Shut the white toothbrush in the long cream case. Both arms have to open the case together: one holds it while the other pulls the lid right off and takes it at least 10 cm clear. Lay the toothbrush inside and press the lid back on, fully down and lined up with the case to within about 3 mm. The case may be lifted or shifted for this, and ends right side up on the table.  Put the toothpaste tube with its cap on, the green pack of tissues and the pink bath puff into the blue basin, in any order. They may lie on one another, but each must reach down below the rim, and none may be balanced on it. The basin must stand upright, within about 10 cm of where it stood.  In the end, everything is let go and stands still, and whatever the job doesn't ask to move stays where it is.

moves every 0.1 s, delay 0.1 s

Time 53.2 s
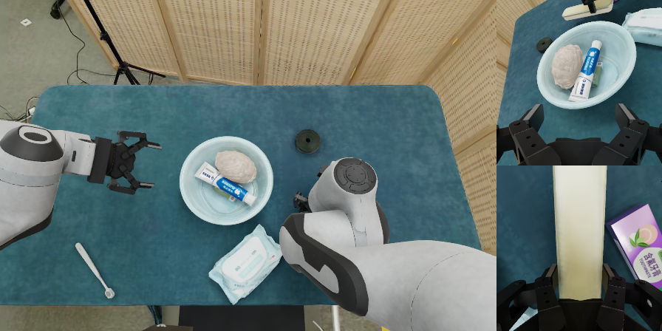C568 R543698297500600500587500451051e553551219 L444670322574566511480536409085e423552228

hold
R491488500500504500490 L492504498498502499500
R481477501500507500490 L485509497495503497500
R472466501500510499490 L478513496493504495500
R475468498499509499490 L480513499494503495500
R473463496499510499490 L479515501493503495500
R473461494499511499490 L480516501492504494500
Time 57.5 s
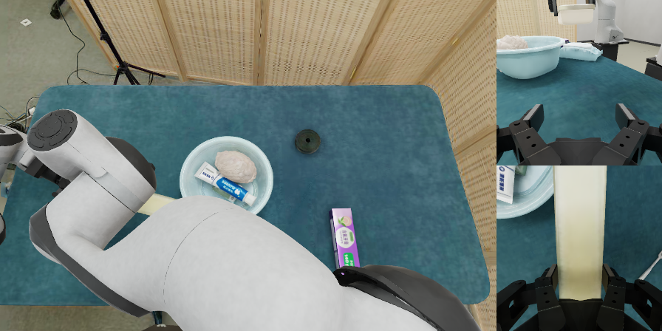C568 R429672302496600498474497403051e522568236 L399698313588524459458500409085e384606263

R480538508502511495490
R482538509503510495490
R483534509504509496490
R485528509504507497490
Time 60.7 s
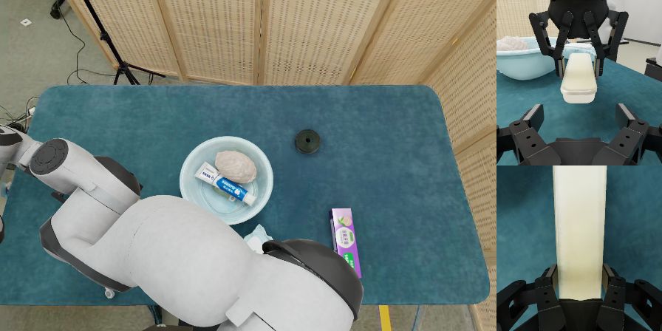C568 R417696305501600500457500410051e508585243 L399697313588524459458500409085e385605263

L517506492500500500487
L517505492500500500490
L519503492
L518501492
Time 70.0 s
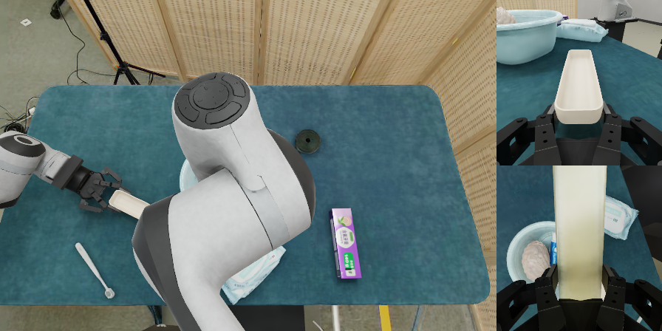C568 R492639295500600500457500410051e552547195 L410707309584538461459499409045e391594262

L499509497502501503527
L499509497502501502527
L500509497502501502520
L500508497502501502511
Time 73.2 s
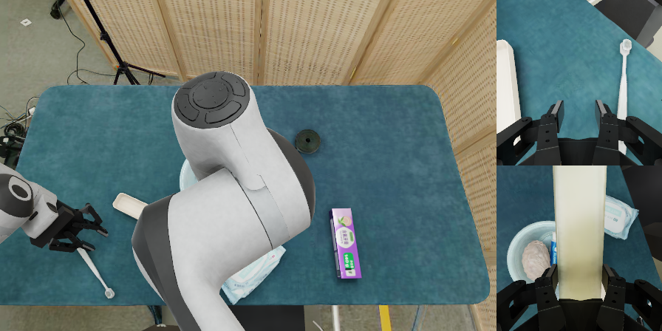C568 R492639295500600500457500410051e552547195 L399702279540587471436504423038e414556232

L497494462513507516500
L498494469511506514500
L498494480508504509500
L498495485507503508500
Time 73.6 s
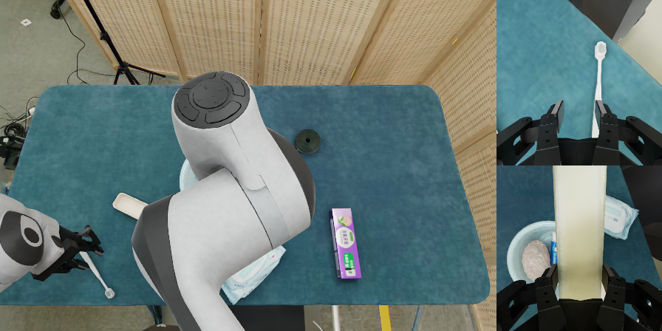C568 R492639295500600500457500410051e552547195 L398702268524595480430503429038e421550218

L497496489506502507500
L496497490505502507500
L496497491504502506500
L496497491504501506500
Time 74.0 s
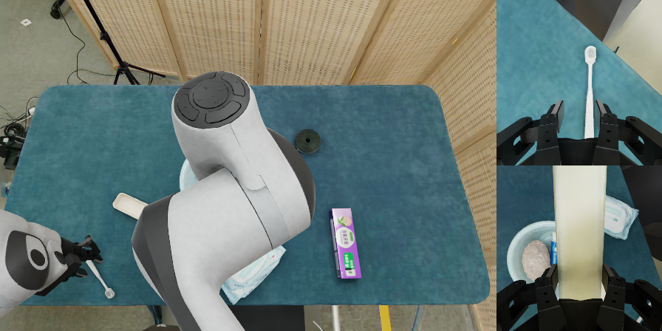C568 R492639295500600500457500410051e552547195 L398701264516598485427502432038e424548212

L495497492504500506500
L495497491504500506500
L495497493503499504500
L495497496502498503500
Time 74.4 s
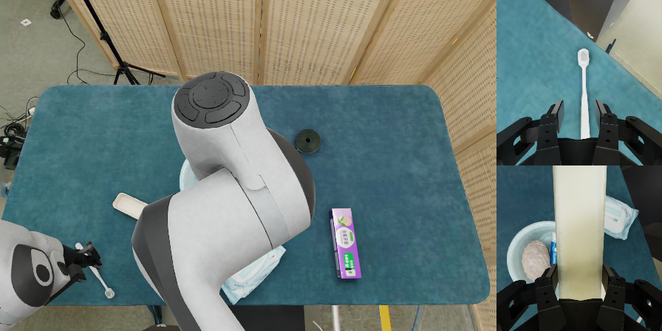C568 R492639295500600500457500410051e552547195 L398701261511599488425501434038e426547208

L495497499501498502500
L494498501
L494498502
L494499502
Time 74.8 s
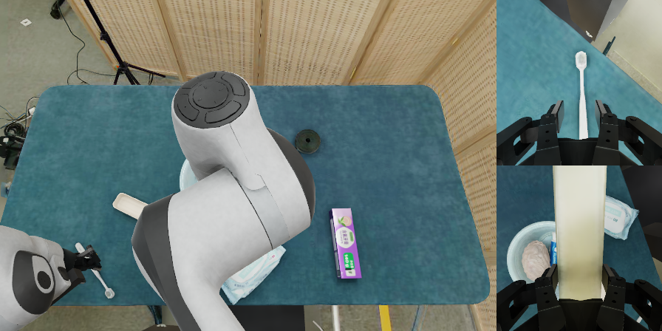C568 R492639295500600500457500410051e552547195 L398701260510599490424501435038e428547206

L495499502
L496499502
L498499502
L499499502
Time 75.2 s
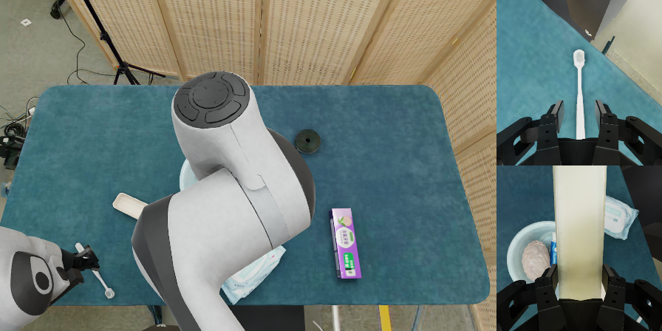C568 R492639295500600500457500410051e552547195 L397701260509599490425500433038e428547206

L499500502
hold
hold
hold
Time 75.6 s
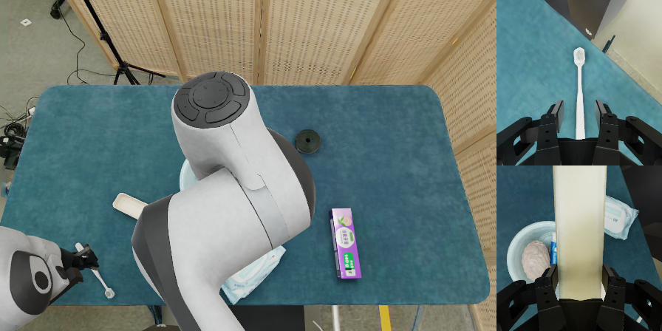C568 R492639295500600500457500410051e552547195 L396700261509599490426500433038e427547206

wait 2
L501513499
L501524499
L502532498
L503537497
L504529498
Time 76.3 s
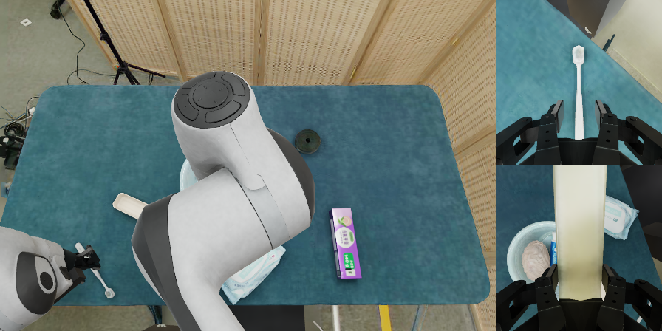C568 R492639295500600500457500410051e552547195 L396705260508599490426500433038e425548211

L503520500
L503511503
L502505505
L502502505501501499462
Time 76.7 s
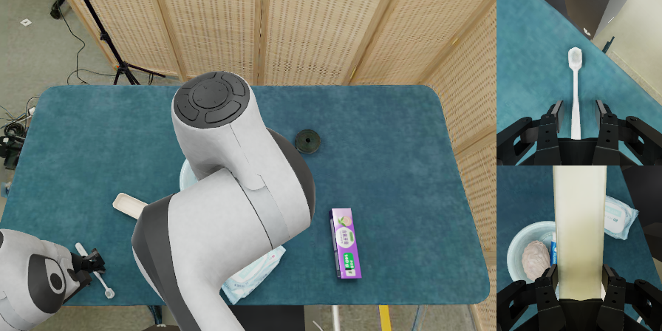C568 R492639295500600500457500410051e552547195 L396710259509599489426499433038e421550218

L502502504501501499462
L503502503501500500465
L502502502501500500475
L502502501500500500485
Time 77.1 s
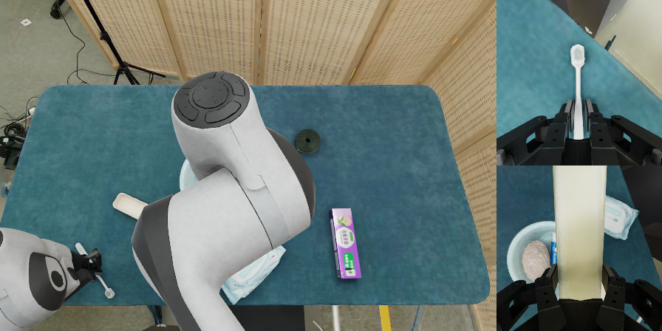C568 R492639295500600500457500410051e552547195 L396710260509599490426500433012e420550219

L501502500500500500491
L500490501500500500491
L499479502500500500491
L498467503
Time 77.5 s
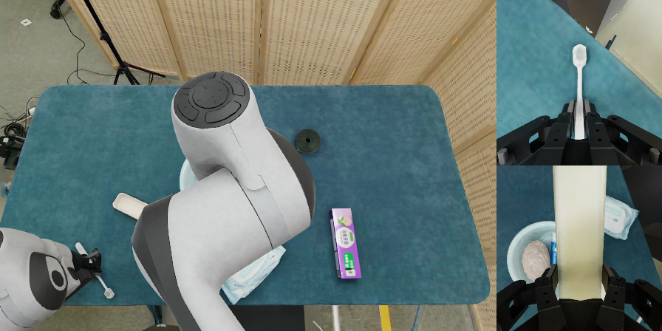C568 R492639295500600500457500410051e552547195 L397710260509599490426500433010e421549218

L497457503
L498462501
L498471497
L498482493
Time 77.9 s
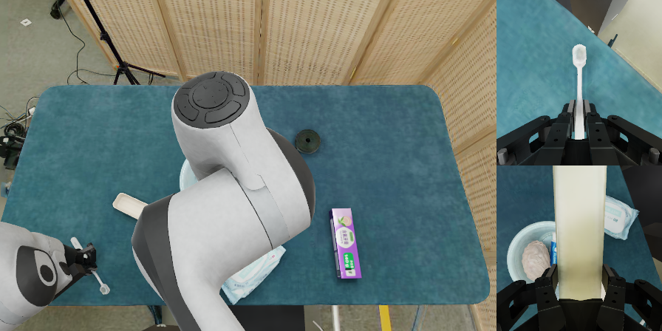C568 R492639295500600500457500410051e552547195 L396703263510599491425502434010e425548211

L499490490
L499494489
L499494488
L499494491
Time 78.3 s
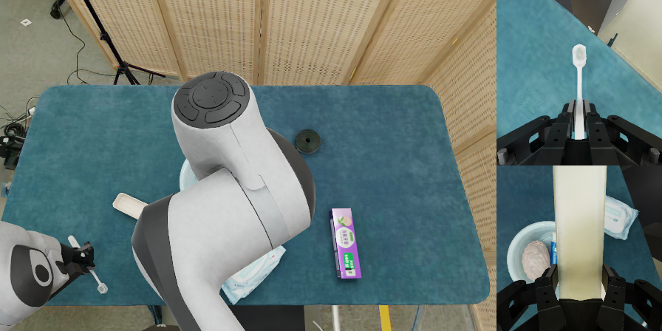C568 R492639295500600500457500410051e552547195 L396701263510599491425501434010e427547208

L499494494
L499496497
L500498499
hold
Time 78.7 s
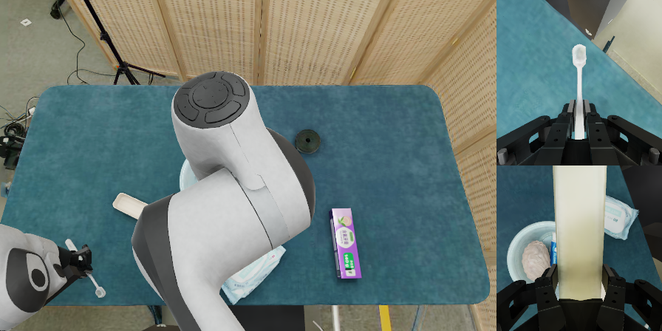C568 R492639295500600500457500410051e552547195 L396699261509599490426500433010e428547205

hold
hold
hold
hold
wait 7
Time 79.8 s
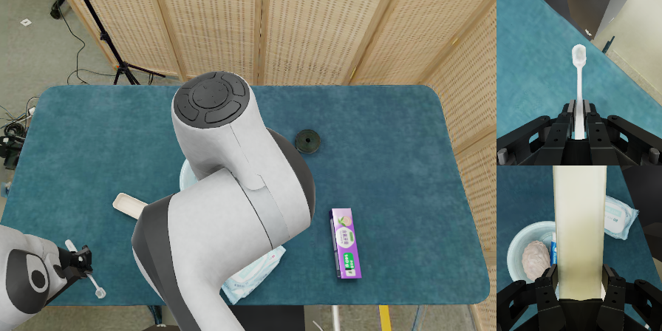C568 R492639295500600500457500410051e552547195 L396699261509599490426500433010e428547205

L499500502
L499500502
L499500502
L499500502
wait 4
L509500510501497501491
L517500521501494501491
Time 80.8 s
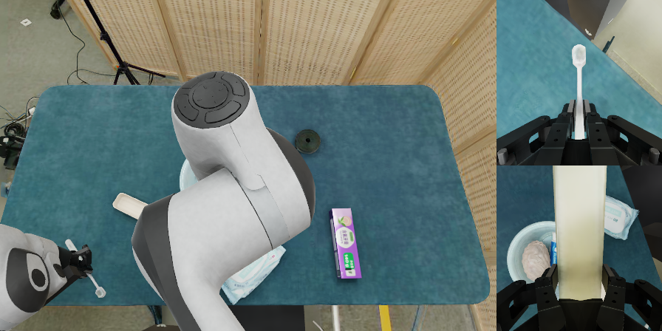C568 R492639295500600500457500410051e552547195 L396699261509599490426500433010e428547205

L525501530501491501491
L529501535502490501491
L530502536502489501491
L530503536502488501491
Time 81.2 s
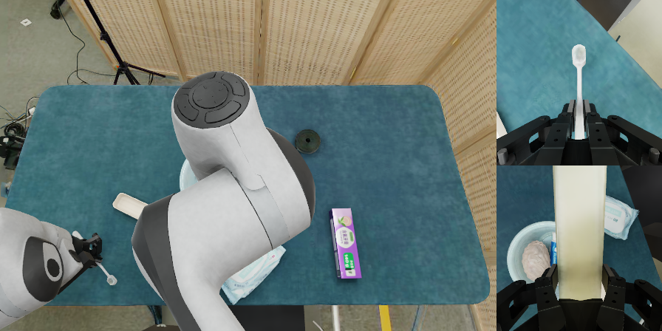C568 R492639295500600500457500410051e552547195 L402699269508599491431499428010e429547208

L529503535502488500491
L528503535502488500491
L528503535502488500491
L528503536501488501491
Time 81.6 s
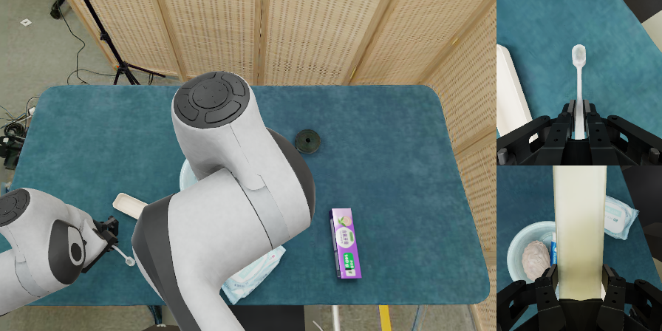C568 R492639295500600500457500410051e552547195 L411699279507600493439499421010e429548213

L528503536501487501491
L527503535502488501491
L519503526501491500491
L515503522501493500491
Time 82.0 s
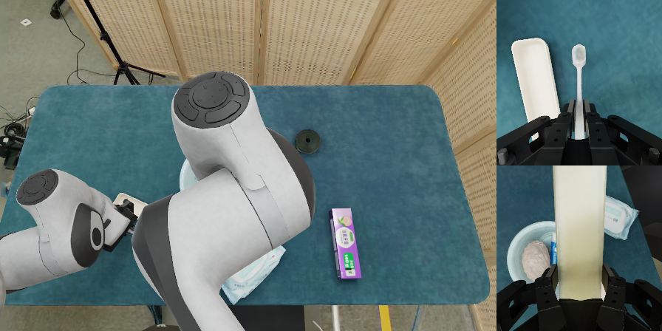C568 R492639295500600500457500410051e552547195 L419699289506600495448499415010e429549219

L512503520501493501491
L511502519501493501491
L510502516501495501491
L509503514501496501491
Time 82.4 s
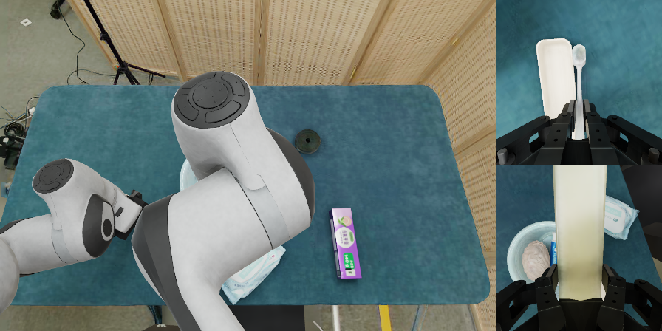C568 R492639295500600500457500410051e552547195 L424700295506600496454500411010e429550223

L506504511501496501491
L505504510501497501491
L504505509501497501491
L504504509501497501491
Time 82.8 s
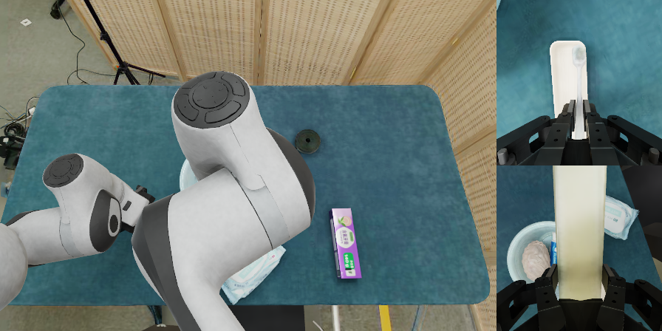C568 R492639295500600500457500410051e552547195 L426701298506600497456500410010e428551225

L505504509501497501491
L504503508
L502502506
L500501504
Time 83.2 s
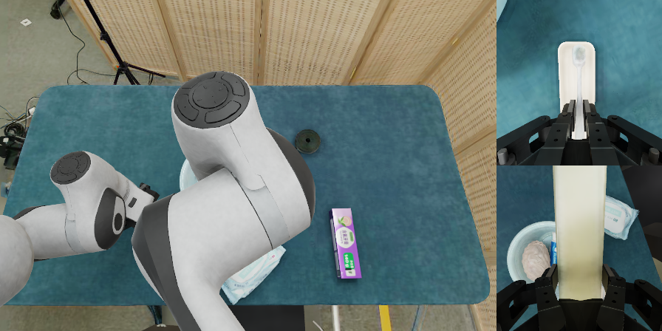C568 R492639295500600500457500410051e552547195 L428702300506600497458500409010e428552228

L499500503
L498500502
L498499502
L498499501
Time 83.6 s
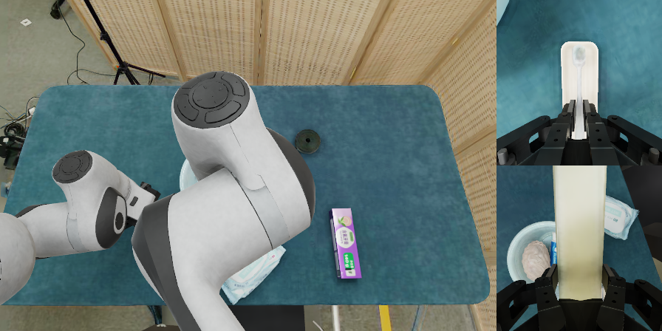C568 R492639295500600500457500410051e552547195 L428702300505600498459500409010e428552228

hold
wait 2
L499504500
L499509500
L500512500
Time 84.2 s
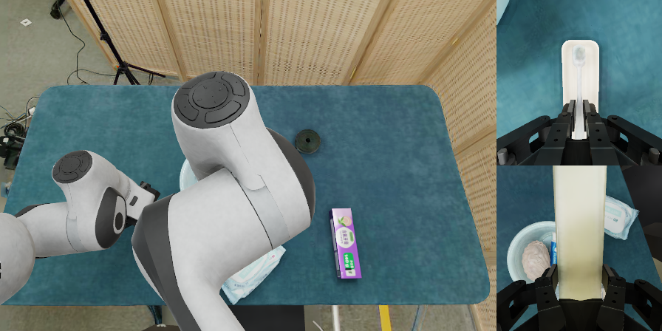C568 R492639295500600500457500410051e552547195 L428702301505600498459500409010e428552229

L501513500
L502512500
L502509500
L503506500
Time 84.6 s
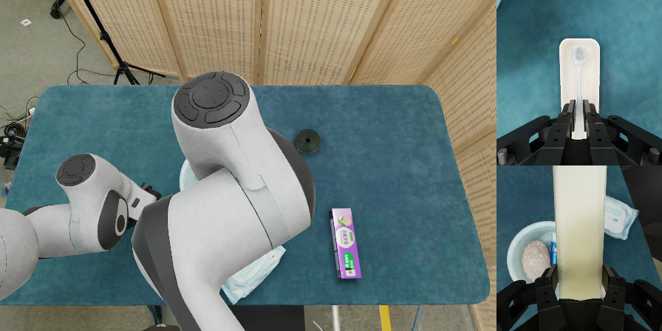C568 R492639295500600500457500410051e552547195 L428706300505600498459500409010e427553231

L504503499
L503502500
L502501500
hold
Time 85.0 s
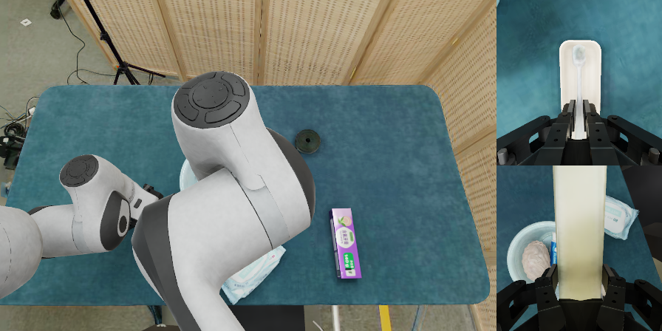C568 R492639295500600500457500410051e552547195 L429707300505600498459500409010e427554233

hold
L501501499500499500514
L501501499500499500506
L501501499500500500506
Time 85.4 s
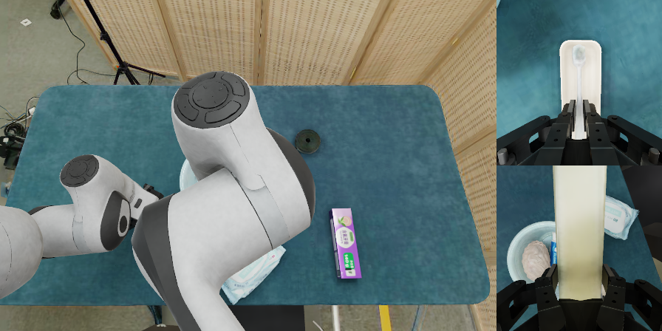C568 R492639295500600500457500410051e552547195 L429707300505600498459500409014e427554233

hold
L499491499499500499500
L497481498
L491472501498500495500
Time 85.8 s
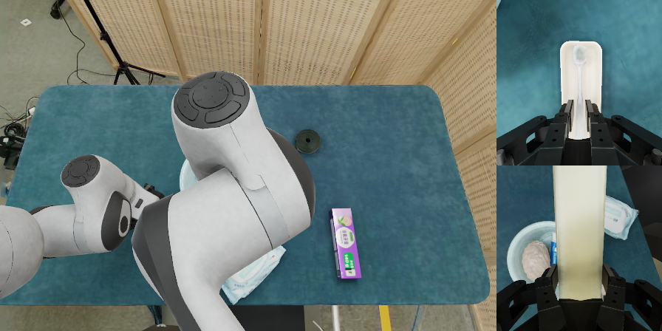C568 R492639295500600500457500410051e552547195 L429707300505600498459500409015e427554232

L484463503496500491500
L474458508493501486540
L468455512492502482540
L464456516491502478540
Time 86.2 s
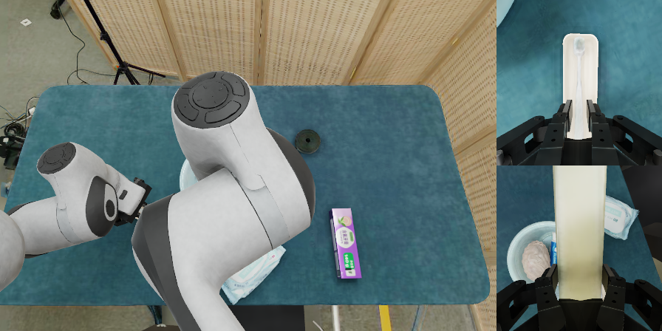C568 R492639295500600500457500410051e552547195 L424699302512599494461499408023e426552228

L463457518491502476540
L477470515494502481540
L491483511497502487538
L506494507498502491529
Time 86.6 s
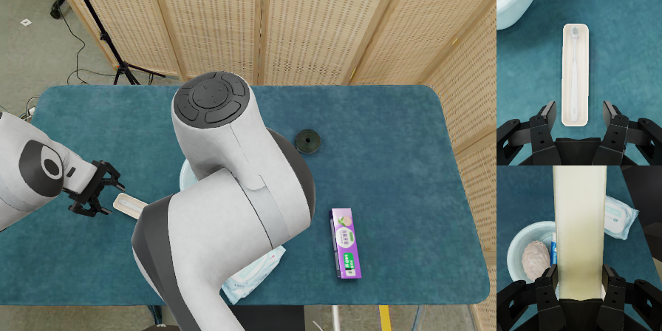C568 R492639295500600500457500410051e552547195 L411688306528595486461498408061e422552227

L513498503499502493519
L513498502499502494510
L511495502500502494500
L508495502500502496500
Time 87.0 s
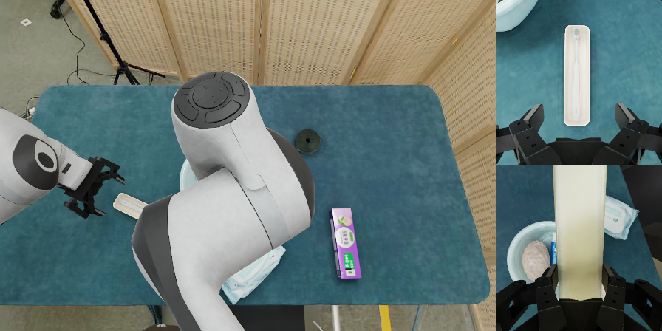C568 R492639295500600500457500410051e552547195 L412688307532593485460499408085e421553229

L505496502
L502497500
L500499499
L498500498
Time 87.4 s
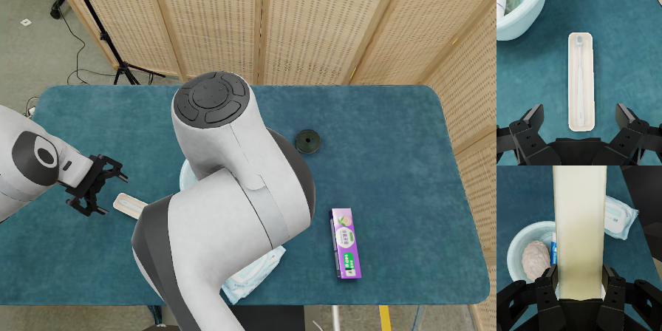C568 R492639295500600500457500410051e552547195 L414687307534593484458500409085e421553229

L498500498
hold
hold
hold
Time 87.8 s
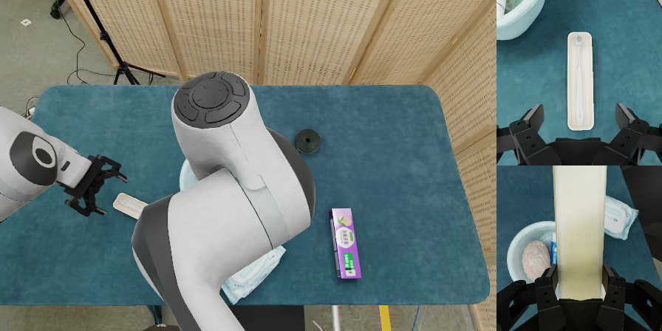C568 R492639295500600500457500410051e552547195 L413687307534593484459500409085e420553229

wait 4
R487507502 L493503502497499494500
R475513504 L486507505494499487500
R464519506 L478510511492499481500
R457523509 L472514517491500478500
